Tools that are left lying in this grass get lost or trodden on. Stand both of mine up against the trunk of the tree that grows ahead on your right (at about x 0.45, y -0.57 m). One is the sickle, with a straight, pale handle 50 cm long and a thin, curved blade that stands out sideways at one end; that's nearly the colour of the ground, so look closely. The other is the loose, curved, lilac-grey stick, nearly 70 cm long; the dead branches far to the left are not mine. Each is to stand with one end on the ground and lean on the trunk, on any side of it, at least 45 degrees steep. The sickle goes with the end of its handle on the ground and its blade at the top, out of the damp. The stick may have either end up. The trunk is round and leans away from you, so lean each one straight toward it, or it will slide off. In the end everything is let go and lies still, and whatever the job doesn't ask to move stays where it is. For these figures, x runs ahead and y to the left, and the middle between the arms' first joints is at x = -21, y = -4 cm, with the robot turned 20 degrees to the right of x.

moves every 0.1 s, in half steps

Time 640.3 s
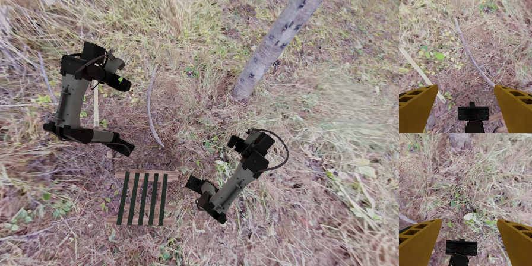C572 R580673288520588543591500458094 L422675367521589540589500454094

R487510520500490506472 L511528501493492504460
R474520540500480515472 L521556502485482506460
R467526553501474518487 L526568505481476507482
R458526559503470520500 L527572507482470509500
R453522563506468521500 L527574507482468511500
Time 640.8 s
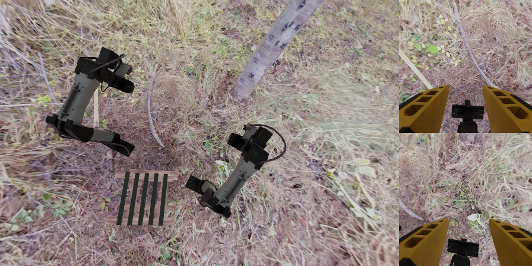C572 R576678294508590543594506468067 L427686367514594531592499462055

R452522561506468521500 L526572505484466511500
R453524563506468523500 L524574506484466511500
R451522563506468523500 L526576503484464511500
R449520564506466523500 L526576503484466511500
R449520564508466523500 L527578501485466513500
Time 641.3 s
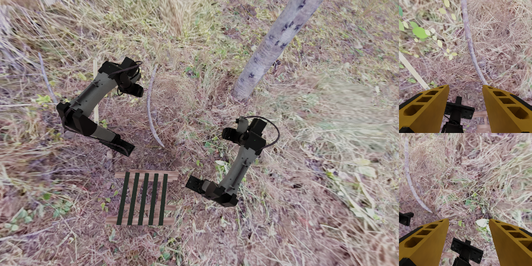C572 R569684304490591541597519483067 L433701367503598521597502477055

R450514566510468522500 L529578498487466512500
R448510566512468522500 L530580496487466512500
R460500550513476515500 L518552499492474508500
R462498550514476515500 L518554499492474508500
R459498553513474517500 L524560497492472510500
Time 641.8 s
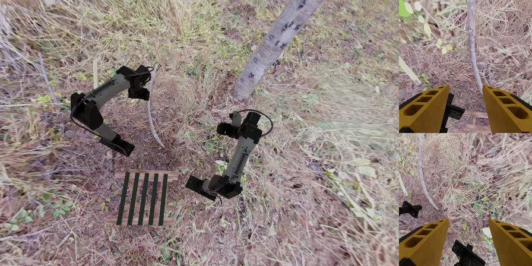C572 R562691314472588538595531499067 L439716366493599510600508494055

R451508563512470520500 L531578493489470511500
R460504550511476518500 L521562494491476511500
R459502549513476517500 L519560495492476510500
R457500553515474519500 L523562494492474510500
R447506564516470520500 L530578490491472511500
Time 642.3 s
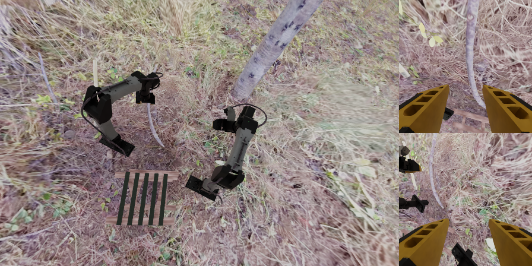C572 R556696322458584534591540513067 L444730365485599500599515507055

R456504552513476517500 L522562490492476508500
R452506553514474519500 L512532492497484505500
R449504558514472521500 L505510496501490502500
R446510561515470523500 L506504498
R456506543512478520500 L506504498
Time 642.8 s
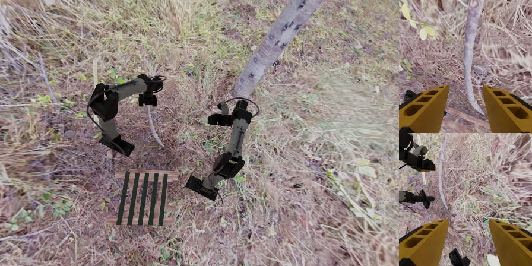C572 R548703331445579527583549526067 L445735364482598496597519515055

R462500535513482517500 L506504498
R464492535515484517500 L506504498
R465494537514484515500 L506504500
R466498534513484515500 L502504501
R471496531512486513500
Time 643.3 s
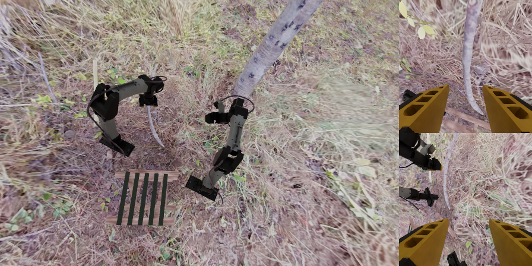C572 R544706335437574524577554533067 L446736364481598496597519516055

R474494528511488511500
R474492526511490511500
R473492524510490512500
R473492524510490512500
R477492523509490510500
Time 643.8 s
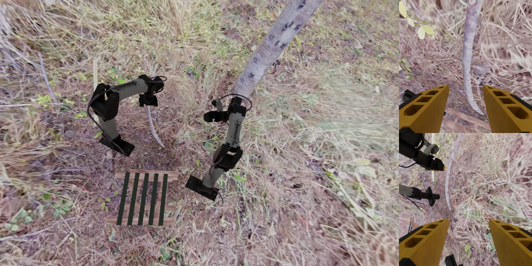C572 R541707338434572522574556537067 L446736364481598496597519516055

R482490517509492510500
R483486513508494508500
R485486513508496508500
R487486512508496506500
R486486510506496507500
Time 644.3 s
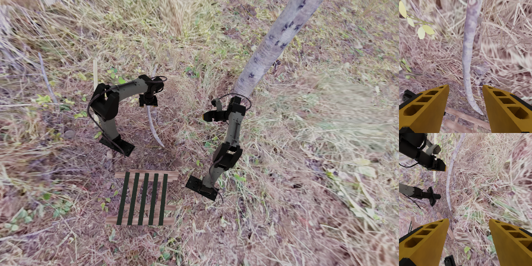C572 R540707339432570522572557540067 L446736364481598496597519516055

R488488510506496507500
R491494507504498505500
R497498503
hold
hold
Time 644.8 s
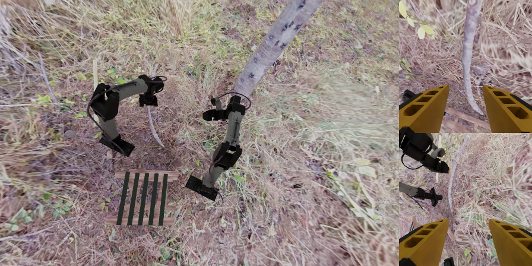C572 R539706340430568523570558542067 L446736364481598496597519516055

hold
hold
L499526490499498496500
L496552478496496495500
L489552468491496498500
L487550460489494497500
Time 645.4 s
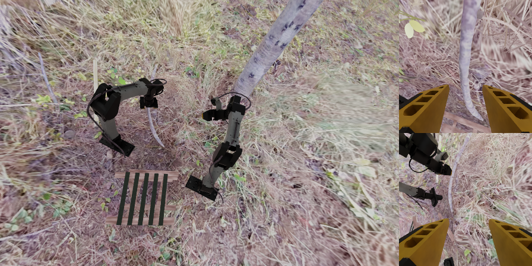C572 R539706340430568523570558542067 L446742363484599497597516517055

L493548467492494494500
L492546463491494496500
L491534467489494499500
L494530471491494498488
L494530472491496498488
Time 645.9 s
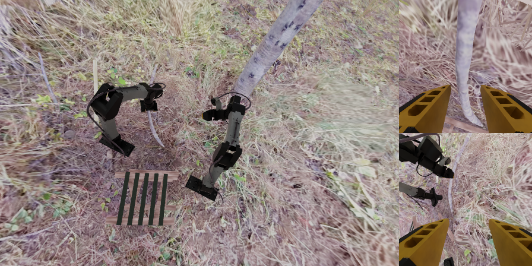C572 R539706340430568523570558542067 L445749360487599496597514519046

L492528471491496498494
L494526472491496498500
L495518474491496498500
L496518476491498498500
L494520477493498498500
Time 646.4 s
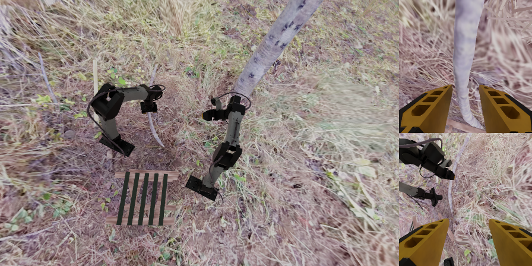C572 R539706340430568523570558542067 L445753359488599494597513520043

L493524475493498498500
L491518475492498500500
L494512477492498500500
L495508481494498500500
L495508481494498500500
L495508481494498500500
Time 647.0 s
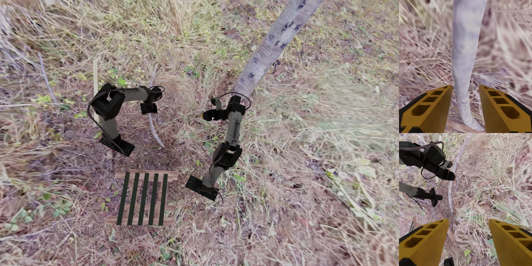C572 R539706340430568523570558542067 L445754358488599493597513520043

L495506483494498500500
L496504487
L498502492
L498500494
hold
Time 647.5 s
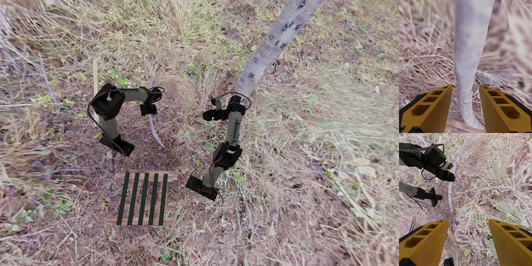C572 R539706340430568523570558542067 L444755356489599491597513521043

L500498500500500500460
L500498500500500500460
L500498500500500500481
L501498502500502500481
L501498502500502500481
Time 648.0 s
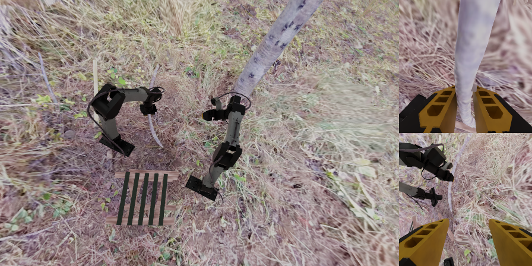C572 R539706340430568523570558542067 L444755356489599491597513522020

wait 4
L502478501
L502458501
L518426503502500491490
L535400505505498480490
L565380509511498464490
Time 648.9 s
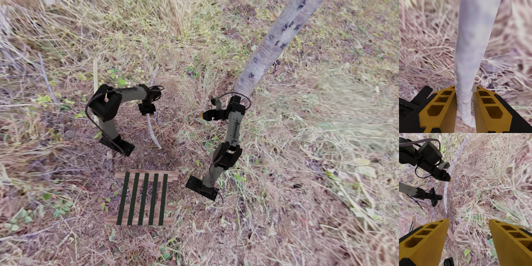C572 R539706340430568523570558542067 L443749353487598485597516520020

L588366517518500452490
L607374526522500446490
L618390528524500446490
L613420527523498454490
L608438530520496459490
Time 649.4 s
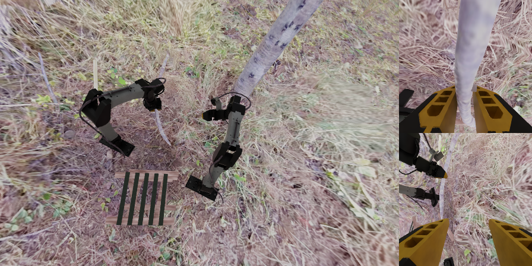C572 R539706340430568523570558542067 L461732356514599496598487517020

L600444532521494463490
L570454528515492473490
L570460526512494476490
L579462530513494473490
L597460537516496469490
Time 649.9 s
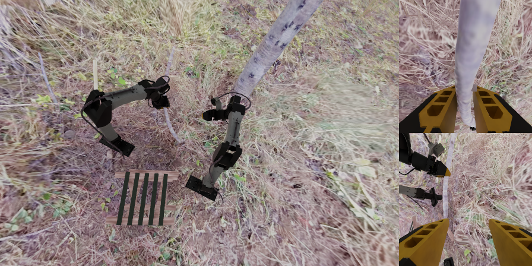C572 R539706340430568523570558542067 L477727360533594506593467515020

L572468528512496476490
L569468525510496476490
L578464528511496474490
L596458532514498469490
L573460523510498476490
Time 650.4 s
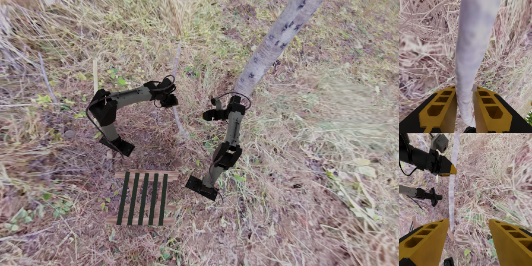C572 R539706340430568523570558542067 L490726364545589512588454512020

L573460523510498476490
L583458529511498474490
L594456532514500469490
L573460523512500476490
L561464518509498479490
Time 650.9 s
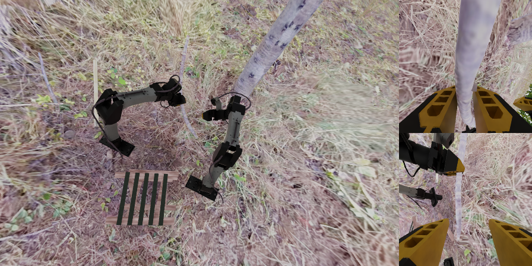C572 R539706340430568523570558542067 L504723367557581516581442507020

L557464519509496479490
L560462521511496478490
L553464519509498481490
L547464518510498483490
L541464520508498485490
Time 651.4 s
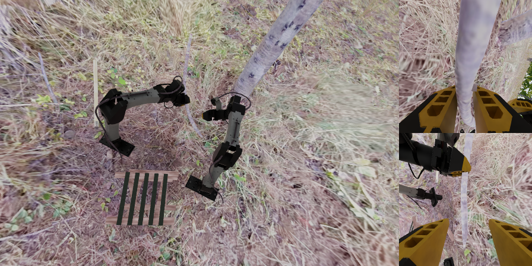C572 R539706340430568523570558542067 L511723368562576519576436505020

L538464518508498485490
L538462518510498485490
L538462517510498485490
L536462517508498485490
L531464516507496488490
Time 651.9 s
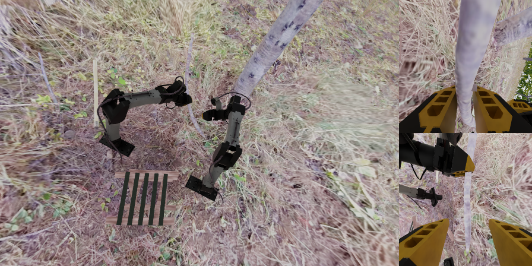C572 R539706340430568523570558542067 L515723369565573520574433504020

L525464516507496488490
L523464516508496490490
L521464515508498490490
L519466516506498490490
L519466516506498490490
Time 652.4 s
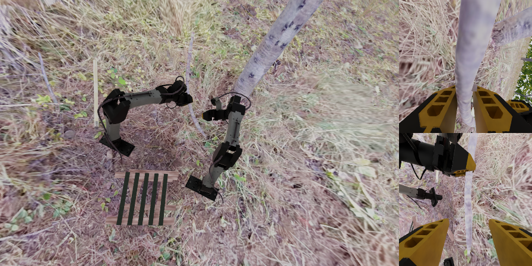C572 R539706340430568523570558542067 L516721369567571521572431504020

L516470512506498492490
L508480508505498495490
L503492503
hold
hold
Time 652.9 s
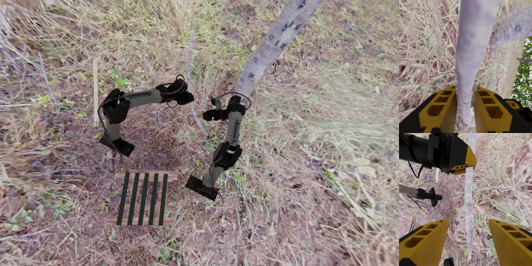C572 R539706340430568523570558542067 L518719370569569522570429503020

hold
R479520508501500504500
R459540516502502506500
R457540508498502507500
R444536501493502512500
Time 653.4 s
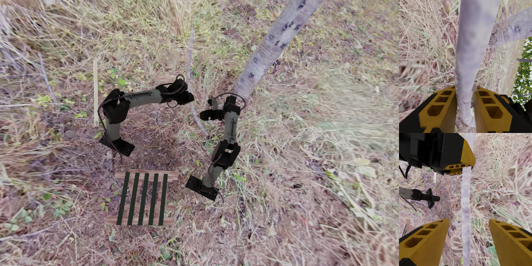C572 R535713343430567525570556543067 L518719371569569523570429503020

R444532509498504515500
R451524503497504513500
R451522497494502514500
R457518502497502513500
R459518501497502513500
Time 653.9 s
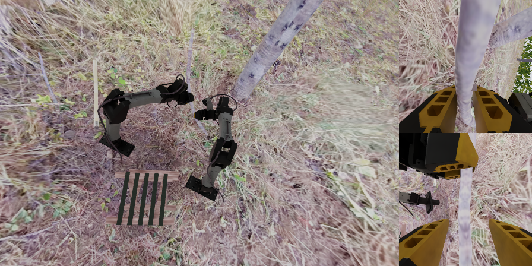C572 R528719347428564527568558544067 L518719371569569523570429503020

R465516495495502512500
R469514494495502512500
R474514495496502509500
R474514495496500509500
R473512493496500507500
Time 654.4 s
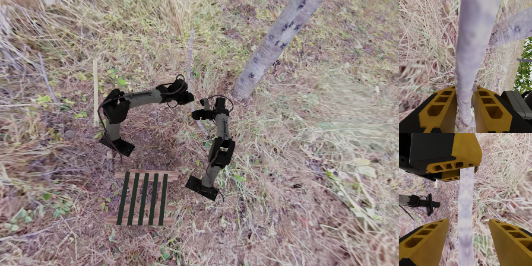C572 R524722348427562528567560543067 L518719371569569523570429503020

R479510493496500507500
R479514491494500508500
R479514493496500507500
R478518494496500507500
R481516491494500508500
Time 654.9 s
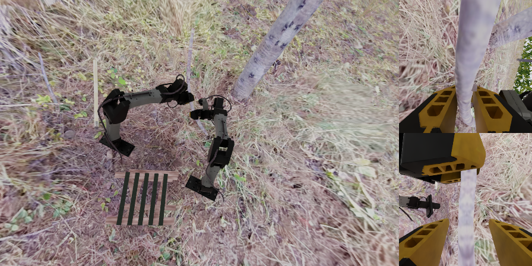C572 R521723349426561529567561543067 L518719371569569523570429503020

R484512488494500508500
R489512489493498506460
R489510489495498505460
R489510491495498505460
R489508491497498505472
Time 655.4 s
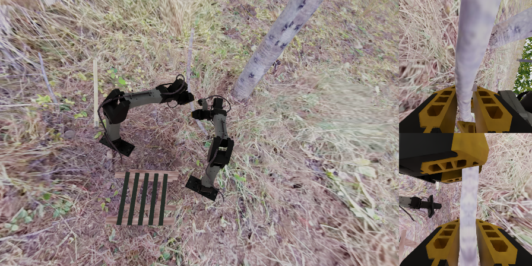C572 R521724349425560528566562543021 L518719371569569523570429503020

R493510491497500503480
R493510491497500503480
R495508491494500502480
R496506493
R498504494 L501496502
R496504495 L501496502
R497504497 L501496502
R497504497 L501496502
R499502496 L502496501
L502496499499500498540
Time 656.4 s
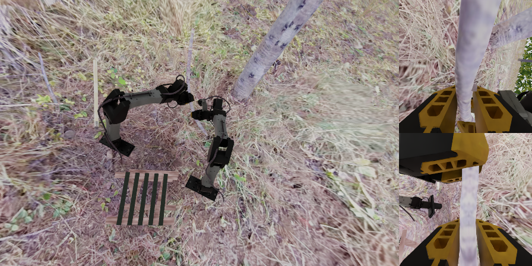C572 R520724348424559528565563542021 L518719371568569524571429502026

L502496499498500499540
L500498500498500501535
R507486517514498498490 L498500501499500502508
R507484517514498498490
R506480515515498500490
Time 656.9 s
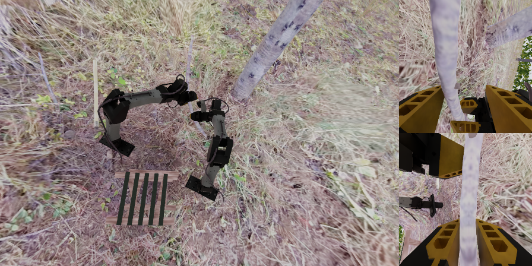C572 R519727346424561525565566537021 L519718370569568523570428502066

R506482513513498501490 L496504499
R505482511510496499490 L498504499
R504484507508498500490 L498504501
R504484507506498500490
R502486508
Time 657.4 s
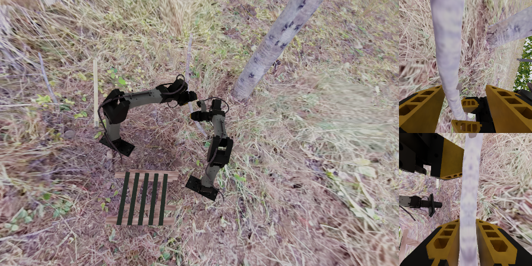C572 R519726347425560526565564541021 L518718370569569523570429503066

R502486508
R501490502
hold
hold
hold
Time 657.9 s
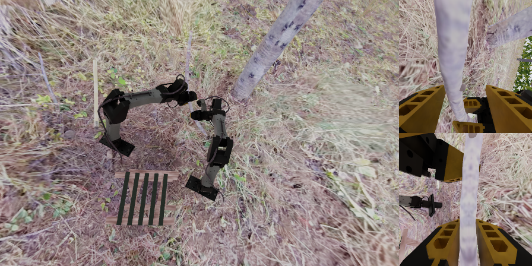C572 R519725348424560526565564542021 L518718370569569523570429503066

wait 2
L486488495
L473476491
R525496510507506496490 L454454484
R548494518512512492490 L440442479
R573490523518516489490 L419466485501500504500
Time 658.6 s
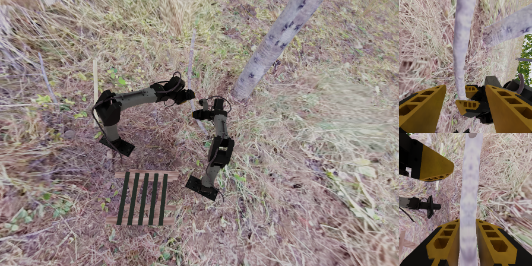C572 R523725350425559531566562542021 L513708368570568524569428501066

R583490523519520485490 L408498490499498513500
R586490520518520483490 L400524492499498519500
R556490507512514484490 L428532495498500515500
R555486505514514484490 L431530496500500515500
R565482509516514481490 L420534495500500516500
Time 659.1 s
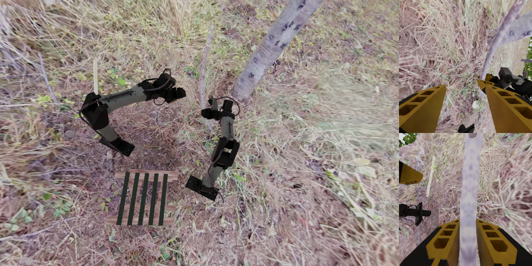C572 R538724355433559545575554540021 L498707368564572525574433501066

R579478516519518478490 L405538493500500521500
R572480511515516479490 L422530497500500516500
R573478515517516479490 L424530494502500516489
R573476517517516479490 L415534492501500518489
R583472523520518476490 L402538490500500521494
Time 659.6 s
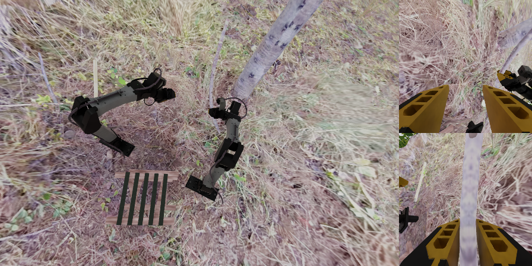C572 R553723358444560557583543536021 L482708367557578527580440501055

R569474518515516479490 L424532494500500516500
R574472521517518479490 L423534492500500516500
R578468526519518478490 L417538492499500519500
R589466529523520477490 L402540490498498521500
R575474523517518481490 L423534492500500516500
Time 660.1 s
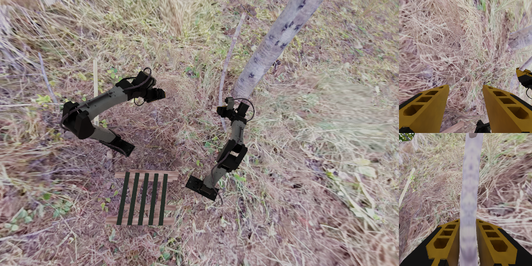C572 R567720362456557569590531532021 L467709366550582528585447502055

R577480522516520481490 L423532492500500516500
R579484524516520481490 L414538490500500521500
R590484527517522481490 L402540490500498523500
R576494520512520484490 L423536492501500518500
R578504518510522485490 L423536492501500518500
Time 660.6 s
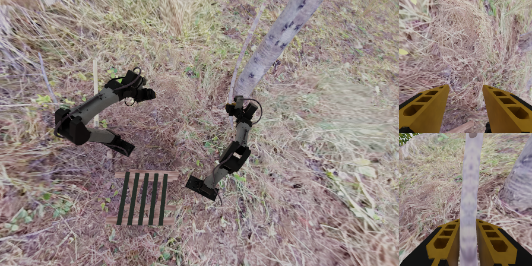C572 R582714366469550581595517526021 L452710366543585531589454501055

R578512520511522487490 L416542490499500519500
R589512521513526486490 L403544487498500523500
R577516514506524490490 L424540488497500519500
R579514516506526490490 L426540489499502519500
R583508523509526489490 L418544487497500519500
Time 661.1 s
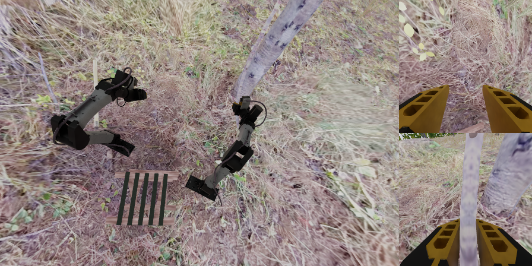C572 R595713369481543588598505519021 L437712366535587534593462502055

R594502526515528486490 L404548483496498524500
R580506517508526492490 L425542485497500519500
R584512518506528492490 L427544483497502519500
R590512525508530492490 L420548481495500520500
R600510531510534491490 L409552479496500522500
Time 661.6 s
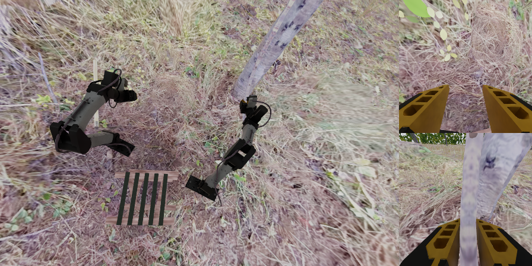C572 R610711374494534594599493509021 L421716366525590537596471504055

R584514520505532495490 L428546480495500520500
R582516519503532497490 L430548478495502520500
R581514523505532495490 L423550478495500520500
R588512527507532494490 L411556477496500522500
R574516519503530497490 L433548481495502518500
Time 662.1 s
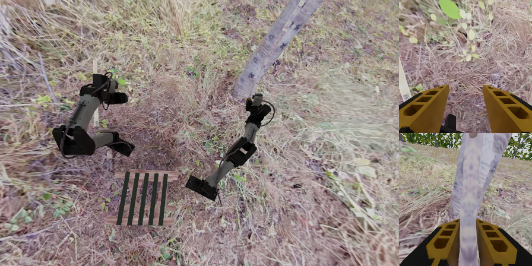C572 R623711379507529596599485497021 L406720364514591539598482507055

R565520511502528499490 L434550479495502518500
R558520509502526499490 L430552480495502518500
R557516511502526499490 L418558475495500520500
R550516509502524501490 L438550478494502516500
R540522503501522502490 L439554475494502516500
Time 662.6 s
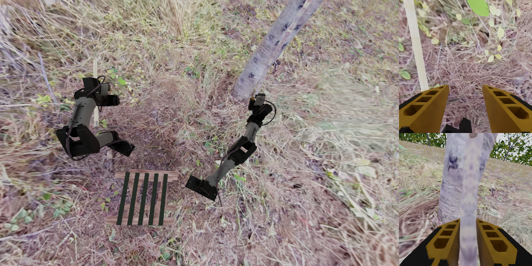C572 R629712381514527595598482491021 L393725363504591540599492509055

R531530500499520504490 L433556475494502516500
R529536498499518504490 L423564469492500517500
R527534499497516505490 L444558472491502513500
R522544496495516505490 L448564469489502511500
R521548494495516505490 L441570468489502511500
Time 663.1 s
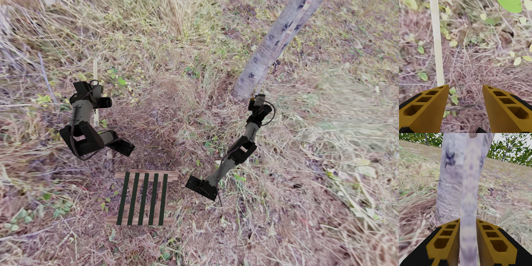C572 R630714381516526595598481489021 L379729362493589544599503510055

R519552493495516505490 L432576465489500513500
R519552493495516505490 L453568465488502508500
R516564491492516508490 L463564463485502506500
R516568491490516509490 L463560465487502506500
R516568491490516509490 L465560464489500505500
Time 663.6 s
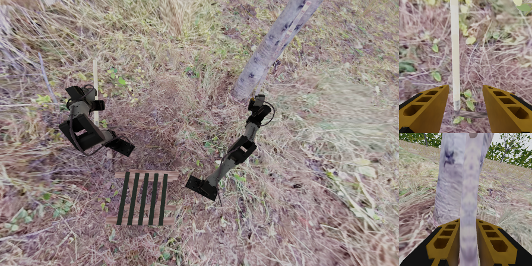C572 R631716381517525595597480488021 L364736360482588545598513512055

R516566491490516509490 L475560463488500503500
R514562492489516507490 L485556467488500501500
R514558492491516507490 L489552468489500499500
R514556490491516507490 L493550469489500497500
R512558490491514507490 L498548469489500497500
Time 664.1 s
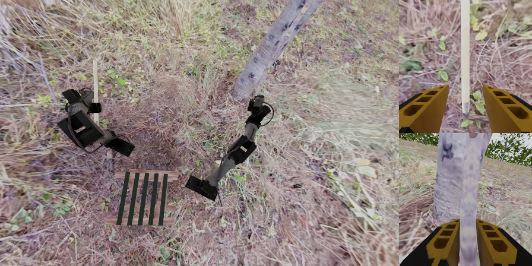C572 R631718381518527595597481487021 L358739358478587544597519513055

R513560494489516507490 L505544474490500494500
R515562496488516508490 L510540476490500492500
R516564498486518508490 L513540478490498492500
R516556500487516506490 L513538480492498492500
R515538502491516505490 L513536480492498492500
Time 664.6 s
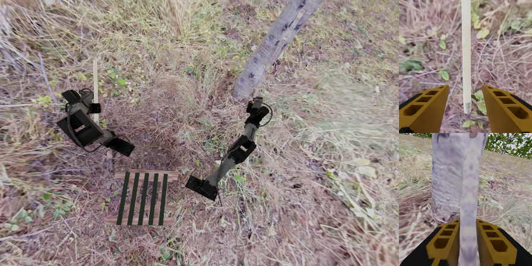C572 R632725380519533593598483487021 L358740357478587544597519512055

R515520502496514501490 L513536480492498492500
R515514502498514501490 L512530482492498494500
R515516502498512501490 L507518488
R513516503498512501490 L503508495
R513514501498512501490 L499502498
